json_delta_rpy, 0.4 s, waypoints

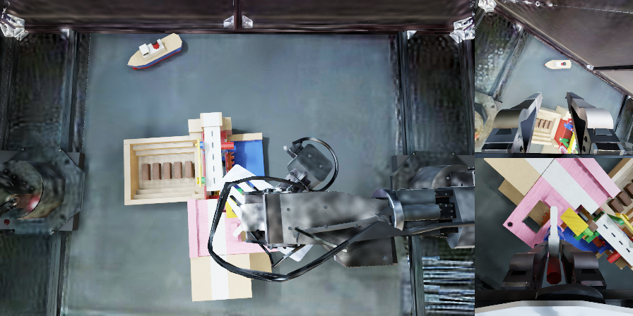R -35 -33 219, -4 2 -100, 69 73 -1, 13. L 196 361 395, 44 -24 -86, 39 -81 43, 32. Camera 0 1 699, 12 0 -99, 1 -100 0

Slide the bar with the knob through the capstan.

{"right": {"position": {"x": 20.5, "y": -18.5, "z": 4.1}, "rotation": {"roll": 0.2, "pitch": -0.3, "yaw": -0.1}, "grip": 0.00}, "left": {"position": {"x": -0.1, "y": 0.0, "z": -0.2}, "rotation": {"roll": 0.0, "pitch": 0.1, "yaw": 0.0}}}
